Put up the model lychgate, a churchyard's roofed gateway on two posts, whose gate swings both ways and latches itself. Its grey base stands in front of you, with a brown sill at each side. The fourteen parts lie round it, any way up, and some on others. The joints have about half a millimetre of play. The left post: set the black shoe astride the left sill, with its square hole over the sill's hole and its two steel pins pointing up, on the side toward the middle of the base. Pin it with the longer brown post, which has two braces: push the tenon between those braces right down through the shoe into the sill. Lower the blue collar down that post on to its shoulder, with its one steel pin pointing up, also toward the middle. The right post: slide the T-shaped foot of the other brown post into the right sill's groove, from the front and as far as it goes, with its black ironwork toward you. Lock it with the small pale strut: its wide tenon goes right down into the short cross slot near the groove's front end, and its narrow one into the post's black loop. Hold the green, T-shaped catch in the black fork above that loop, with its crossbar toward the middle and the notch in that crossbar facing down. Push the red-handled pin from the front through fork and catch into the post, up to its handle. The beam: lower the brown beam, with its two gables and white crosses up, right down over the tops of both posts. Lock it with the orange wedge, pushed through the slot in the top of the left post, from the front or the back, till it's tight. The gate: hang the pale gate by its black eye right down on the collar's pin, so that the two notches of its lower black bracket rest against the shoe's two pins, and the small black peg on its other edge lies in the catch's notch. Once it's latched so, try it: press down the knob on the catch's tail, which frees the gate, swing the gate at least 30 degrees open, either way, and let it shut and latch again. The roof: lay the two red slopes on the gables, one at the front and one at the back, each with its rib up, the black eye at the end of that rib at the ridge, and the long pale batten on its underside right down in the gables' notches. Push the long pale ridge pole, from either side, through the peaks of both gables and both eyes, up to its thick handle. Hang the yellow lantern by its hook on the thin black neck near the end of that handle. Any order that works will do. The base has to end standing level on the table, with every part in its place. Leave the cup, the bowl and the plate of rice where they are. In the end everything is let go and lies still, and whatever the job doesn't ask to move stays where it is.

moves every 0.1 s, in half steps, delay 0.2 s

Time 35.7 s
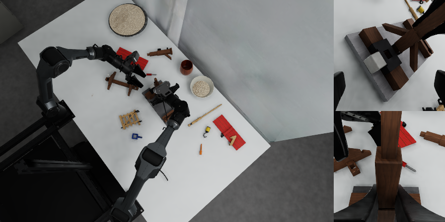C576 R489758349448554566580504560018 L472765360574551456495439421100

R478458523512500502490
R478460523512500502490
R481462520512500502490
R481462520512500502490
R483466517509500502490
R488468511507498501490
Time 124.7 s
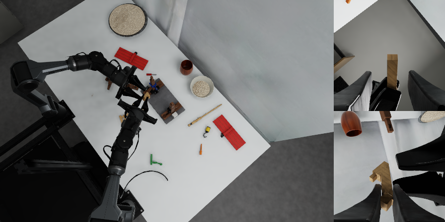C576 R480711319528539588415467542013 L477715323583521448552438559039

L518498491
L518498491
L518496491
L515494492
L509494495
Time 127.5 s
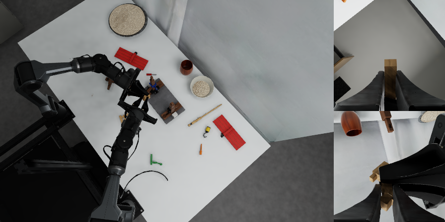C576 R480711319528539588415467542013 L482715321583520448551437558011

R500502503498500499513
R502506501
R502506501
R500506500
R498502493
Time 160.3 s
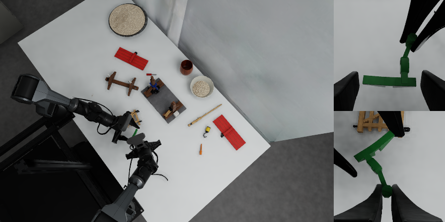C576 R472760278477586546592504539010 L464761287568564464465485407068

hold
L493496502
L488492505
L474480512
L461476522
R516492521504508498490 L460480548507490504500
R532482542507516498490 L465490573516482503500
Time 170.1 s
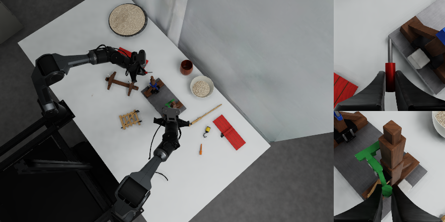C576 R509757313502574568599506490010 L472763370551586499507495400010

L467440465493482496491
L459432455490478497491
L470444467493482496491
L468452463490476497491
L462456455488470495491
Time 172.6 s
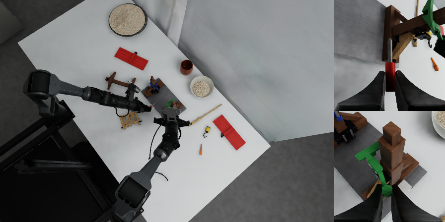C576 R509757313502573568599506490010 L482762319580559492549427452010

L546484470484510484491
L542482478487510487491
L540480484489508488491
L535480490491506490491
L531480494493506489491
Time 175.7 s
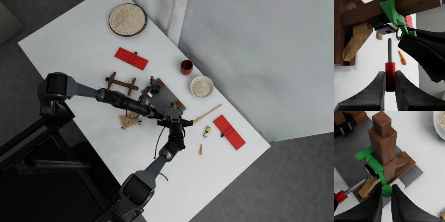C576 R512759313498574568600504498010 L497761309585544473533414462010

hold
R499502502
R497506503
R497510503
R496512502
R494514501
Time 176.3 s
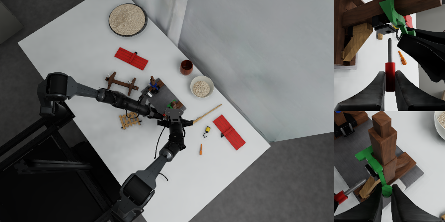C576 R512759313497573568600505499010 L497761309585544473533414462010

R494516501
R496518499
R496520499
R496516499
R496512499
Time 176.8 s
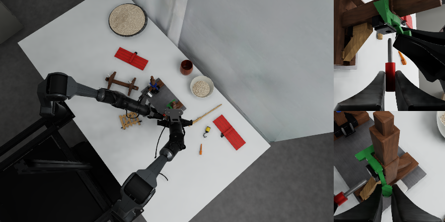C576 R512761314496573569600506499010 L497761309585544473533414462010

R497510497
R497510497
R497510497
R497510497
R498506496
R498504499
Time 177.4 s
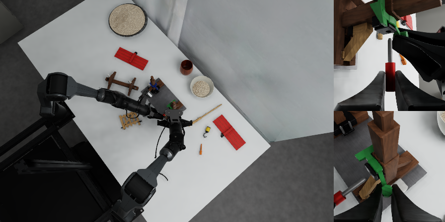C576 R512762313497573568600506499010 L497761309585544473533414462010

hold
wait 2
L503500503
R496500502 L506500505
L508500506499498502491
L508502509
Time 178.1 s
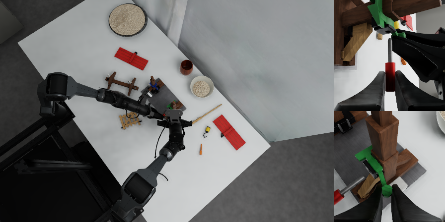C576 R512763313497573568600505498010 L497760309586544473533413462010

L505504507
L502506507
L499506504
L499506504
L501506506
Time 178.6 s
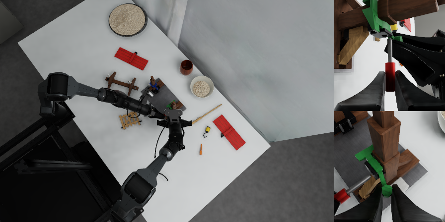C576 R511763313497573568600505498010 L498760310586544473532413463010

L499506504
L499504504
L499502504
hold
hold
hold
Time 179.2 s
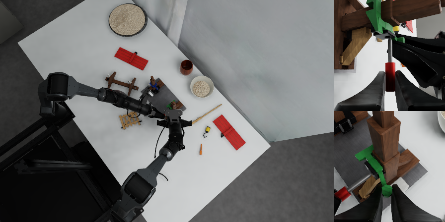C576 R511763313497573568600505498010 L498760310585545473534413463010

hold
L500502497
R501500498 L501502496503500497491
L500502497
L500502500
L500500500
L500500500
L502500501
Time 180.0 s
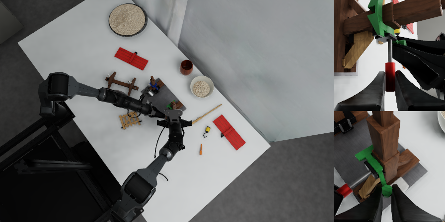C576 R511763313497573568600505498010 L499761311586545475533414461010

L504500501
L506498502
L509496505
L509496505
L508498506
L505498504
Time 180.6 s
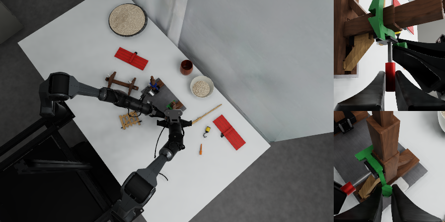C576 R511763313497573568600505498010 L499761312586545475533414461010

L504498501
L503498500
L503496500
hold
L503496500
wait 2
L503498503
L506498505
L508498506
L508496506
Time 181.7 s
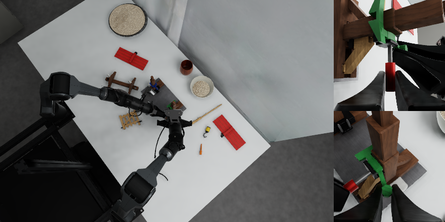C576 R512763313498573568600505498010 L500761312586544474533414461010

L506498505499502502491
L506498505
L505498504
L502498501
hold
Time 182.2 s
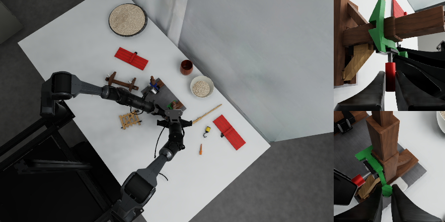C576 R512763313498573568600505498010 L502761314585545473533414462010

hold
hold
L503498503
L505498504
L508498506
L508498509
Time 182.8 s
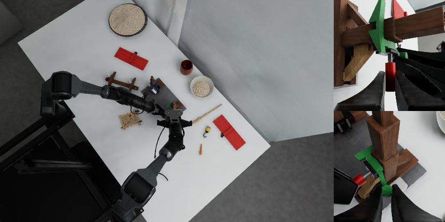C576 R512763313498573568600505498010 L502761314585545473533414462010

L509498510
L508498509
L506498505
L503498503
hold
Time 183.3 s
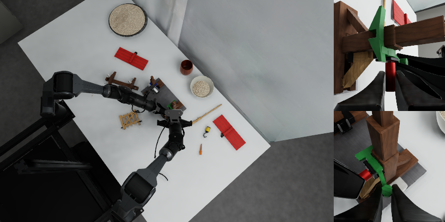C576 R512763313498573568600505498010 L504761315585545473533414462010

hold
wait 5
R500500500499500502518 L500498503500500500517
R500500500499500502518 L500498503500500500517
R500500500499500502513 L500498503500500500513
L497504500
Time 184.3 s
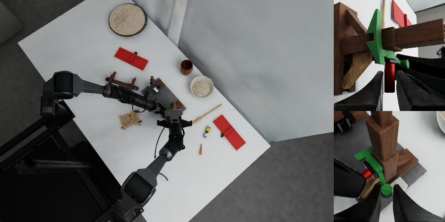C576 R512763313498573568600505498020 L504761316585544473533414462019

R503498503 L497506497
R503498503 L497504497
L497504497
R501494496 L490502499
R501488490501500498500 L483500502
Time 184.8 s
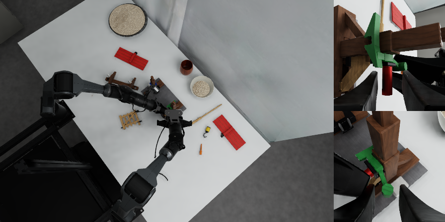C576 R512763313497574568600506498027 L504760316586544473533414462026

R502474476 L465488507
R504460461 L453474513
R499448445502504501500 L438472516510496503500
R493442437503504503500 L428478515519492508500
R491454448505504504500 L443488512519492508500
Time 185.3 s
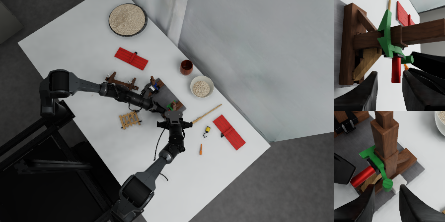C576 R512758310497573568600505499027 L498760318585547474536415462026

R484456448505504507500 L456494513522490511505
R475454443506506508500 L463498513525490513505
R474458447508508509500 L467496512525492513500
R469456446509510510505 L470498511527494515513
R464456444513510513505 L470500511530496517513
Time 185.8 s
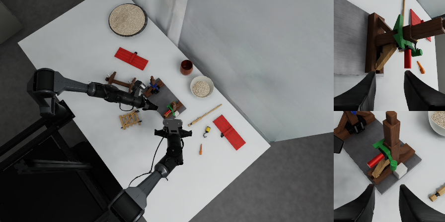C576 R509748299497571570600508496027 L488758322582556488545424452030

R464460449513510513500 L472500508526496516507
R456462450514510514500 L472500505526498519514
R450464448518512515500 L471500504528500523513
R459472458515510513500 L479496501523502519507
R460476461517510511500 L475496492521506525513
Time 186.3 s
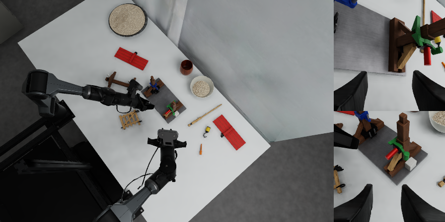C576 R502740288496565576598517491032 L482759326574567503556441441052

R456478459517510511500 L472498487523510529513
R466484469512508507500 L465502479522516536519
R480492483507504504500 L462504474521518538514
R495496493 L461508465515522538514
R498498496 L461512460511524540509
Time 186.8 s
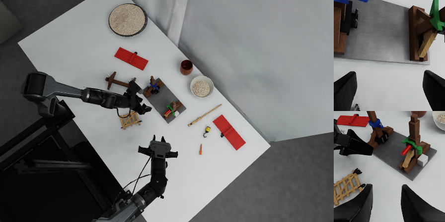C576 R493735281497557582596525487032 L476760325558580512562465430076

L463516456508528540500
L464522452507530542500
L467528452504532542500
L470530454500532541500
L475538461498534540500
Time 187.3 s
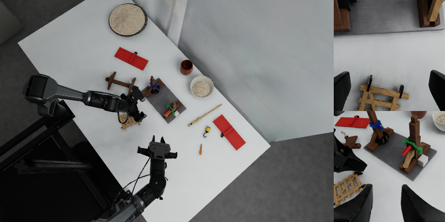C576 R493735280497556583596525486032 L469761319537592511556487418087

L481542466498534537500
L488534474498524527500
L495530488497516519500
L501526496498510512500
L503524500498508509500
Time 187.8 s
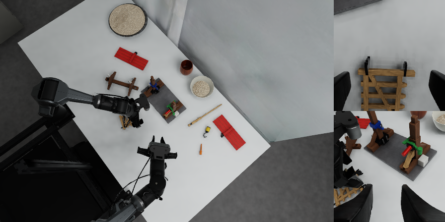C576 R493735280497556583596525486032 L465768314516599506541499409087

L502524501499506507500
L503522503499504507500
L505520504498502506500
L503520505498504506500
L502518504498504506500
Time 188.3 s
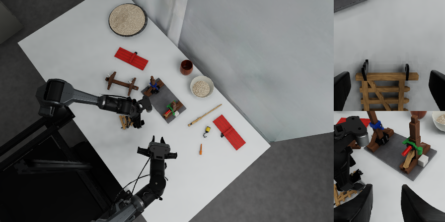C576 R493735280497556583596525486032 L466772314511599505536501407087

L500514500498502506500
L500508497
L498506496
L498504496
L498504496
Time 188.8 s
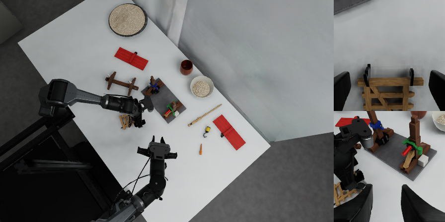C576 R493735280497556583596525486032 L467774315509599505535501406087

L498504496
L500504497
hold
hold
hold
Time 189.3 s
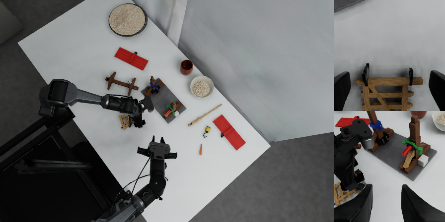C576 R493735280497556583596525486032 L467774315508600504535501406087

hold
L500512500
L502522501
L502524501
L500526503
L503524503
L503522503
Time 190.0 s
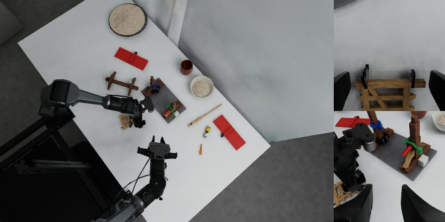C576 R493735280497556583596525486032 L466777315507600504535501406087

L503522503
L503518503
L502516501
L502516501
L502514501
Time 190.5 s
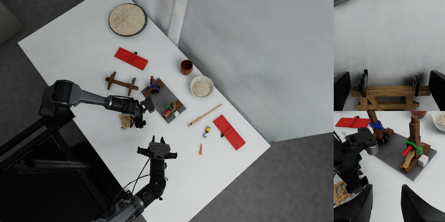C576 R493735280497556583596525486032 L467780316507600504535501406087

L502510501
L502506501
L502504501
L502504501
L502504501
L502504501
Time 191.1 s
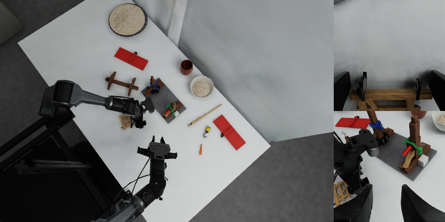C576 R493735280497556583596525486032 L467782316507600504535501406087

hold
hold
hold
hold
L499500502500500500460
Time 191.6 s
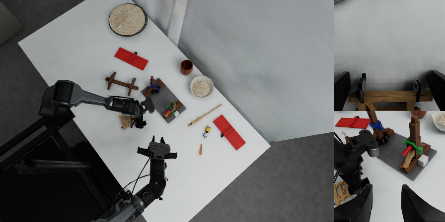C576 R493735280497556583596525486032 L467782315507600503535501406087

L499500502500500500460
L500500500501500498460
L500498500501500498460
L500500500500500500460
L500500500500500500460
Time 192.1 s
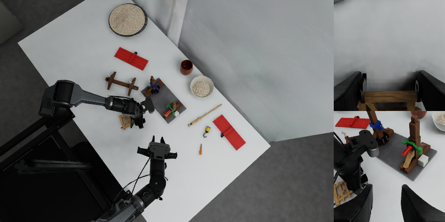C576 R493735280497556583596525486032 L467782316507600503535501406061

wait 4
L500490500
L500480500
L498460499
L498438499
L507424498495490488490
L515422497488478477490
L527434502486470467490
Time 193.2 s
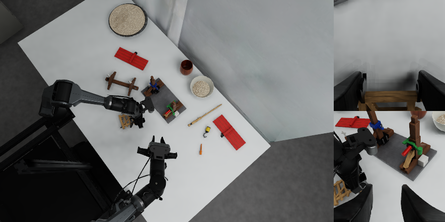C576 R493735280497556583596525486032 L466779316507600504536501407061

L535446508485466462490
L543454515488466459490
L547454518487466456490
L552452522489468454490
L555450525490472453490
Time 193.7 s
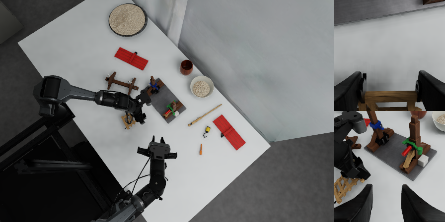C576 R493735280497556583596525486032 L471770317527596501551486415061

L555446525488474451490
L555442522487476450490
L553438518485478449490
L553434515483480449490
L550428508481482448490
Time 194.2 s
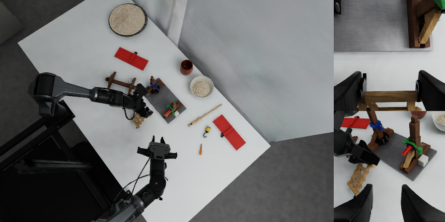C576 R493735280497556583596525486032 L480765322554584502559464427061

L550422503478484448490
L546418494474488447490
L545414490474490447490
L541410482470494449490
L540406476468494450490
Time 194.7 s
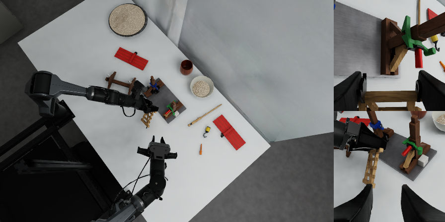C576 R493735280497556583596525486032 L488757323576565500552439440061

L538402467462496452490
L537400458463498454490
L538400448461498460490
L540402437461500465490
L531424450471500476490
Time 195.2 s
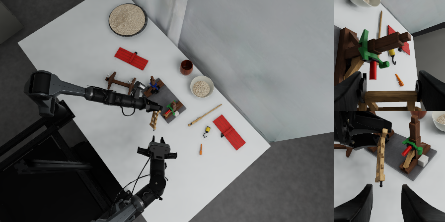C576 R493735280497556583596525486032 L494745318591541492534416458061

L521442471481500482490
L515462489491500490490
L512470495494500492490
L511472493495500491490
L509472495496500492490
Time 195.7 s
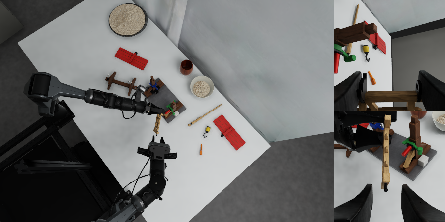C576 R493735280497556583596525486032 L498738312594531488526408469061

L508476496498500493490
L505482497
L503488497
L500494497
L500496500
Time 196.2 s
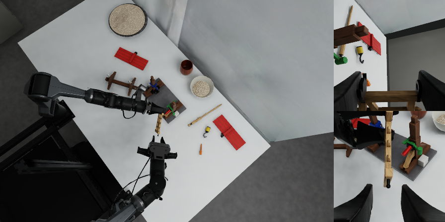C576 R493735280497556583596525486032 L499735311595528487523407471061

hold
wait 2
R499508510
R499516523502498501500
R501522530
R503526531
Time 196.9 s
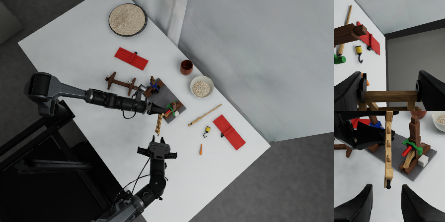C576 R493735281497556583596525486032 L499735311595527487523407471061

R504520524
R505518519
R506516518498500499500
R506516518
R505514519
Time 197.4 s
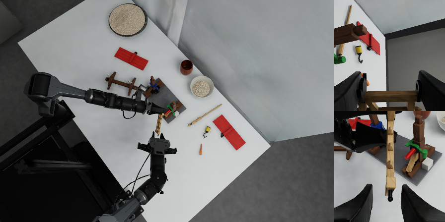C576 R492738285496555583596527487032 L499735311595527487523407471061

R506508515
R506506515
R507506516
R507506514
R507502511
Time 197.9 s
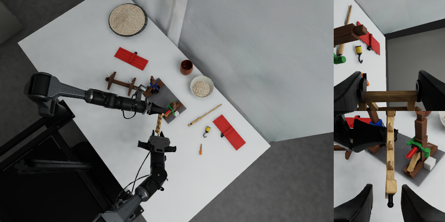C576 R492741287495556583595527487032 L499735311595527487523407471061

R506500508
R506500508
R506500508
R508500506
R506500505
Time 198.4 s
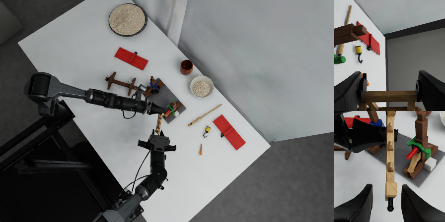C576 R492741288495556583595527487032 L499735311595527487523407471061

R503500503
hold
hold
hold
R500500500502498501468
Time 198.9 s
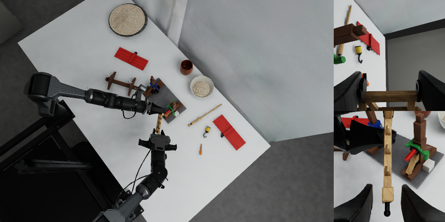C576 R493741289496556583596526487032 L499735311595527487523407471061

R500500500502498501468
R498500499500498503483
R497498500500498503492
R497498500500500503492
R497500500500500500492
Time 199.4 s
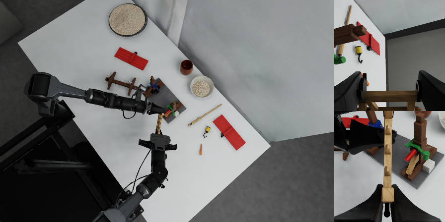C576 R493741289496556583596526488009 L499735311595527487523407471061

hold
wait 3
L501500498500500500517
L501500498500500500517
L501500498500500500514
L498508499
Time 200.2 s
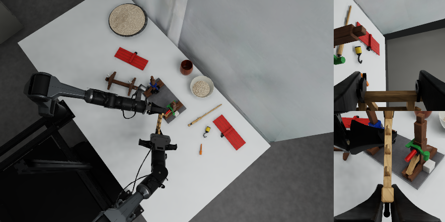C576 R493741289496556583596526488009 L499734311596526488522407471069

L497514500
L497514497
L497512497
L489510504
L481508507
R492510525487490503492 L463500511
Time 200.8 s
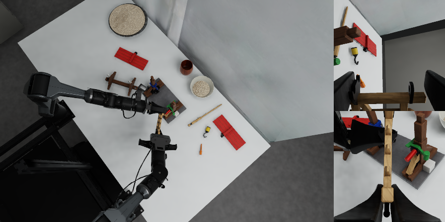C576 R493741289496556583596526488009 L499733311596525488521406472077

R483520548475482505492 L449492512
R485528568467480502492 L437498528508496499500
R488538571461482496492 L434498539515496494500
R500536557468490494492 L450486523518500491500
R514542558471498488492 L461486522526502488512
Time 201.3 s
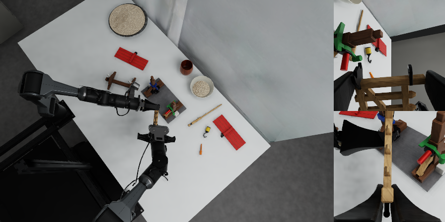C576 R489743297485565575596527495009 L490737317595531492528408473078

R523546566473504483492 L469488528531502484511
R522546568474502481492 L473494542531498484506
R511534574479502478492 L470522561532490493511
R512528580485502474492 L469538575533486498511
R512520570491504477492 L472534568530486499506
